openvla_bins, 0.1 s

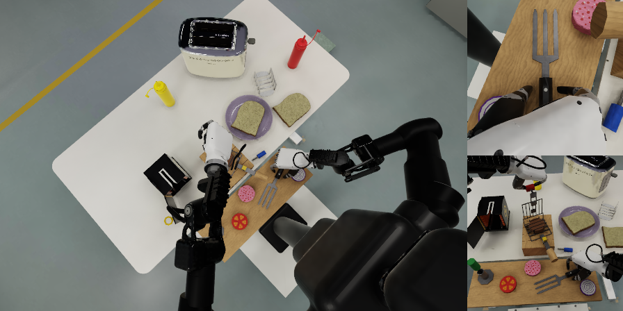R 181 75 938, -26 63 74, -88 -46 9, 35, tips -21 114 186, -22 169 203, -34 117 152, -55 123 145, -76 129 139. L -64 -33 710, -29 1 96, 45 -88 15, 27, tips 20 132 171, 22 194 183, 30 145 130, 52 150 125, 74 154 119. Camera 953, 0 -18 -98

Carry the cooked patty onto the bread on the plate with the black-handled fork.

128 128 130 129 128 127 114 128 128 128 128 128 128 128 128 128 128 128 128 128 128 128 128 128 128 128 128 128 0 128 128 128 128 128 128 128 128 128 128 128 128 128 128 128
